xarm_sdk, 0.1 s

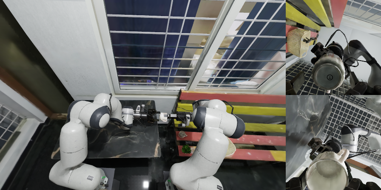R 467 -211 176, -2 100 -1, -38 0 92, 70. L 465 -175 173, 2 -100 -1, 31 0 95, 87. Camera -47 -20 1081, 64 0 -77, 4 -100 3
right.set_servo_cartesian([467.3, -210.7, 176.1, 90.6, 22.6, -178.8])
right.set_gripper_position(679)
left.set_servo_cartesian([464.7, -174.6, 173.1, 90.6, 18.2, 1.3])
left.set_gripper_position(847)

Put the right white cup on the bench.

right.set_servo_cartesian([467.4, -251.9, 161.2, 94.7, 23.5, -175.8])
right.set_gripper_position(287)
left.set_servo_cartesian([461.4, -123.7, 181.4, 92.4, 17.4, 0.8])
left.set_gripper_position(849)
